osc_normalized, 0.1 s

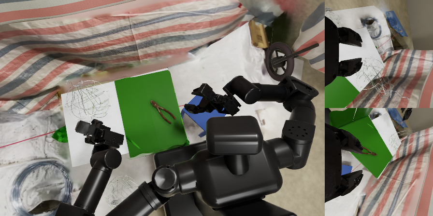R 335 17 203, 47 49 -73, 72 -69 -1, 64. L 289 539 207, 35 56 -75, 86 -51 2, 44. Camera 78 220 1216, 23 -6 -97, -24 -97 0

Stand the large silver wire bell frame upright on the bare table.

[-0.011, -0.013, 0.017, 0.007, -0.004, 0.005, -0.58, -0.158, 0.047, -0.065, -0.015, 0.011, 0.042, -0.08]
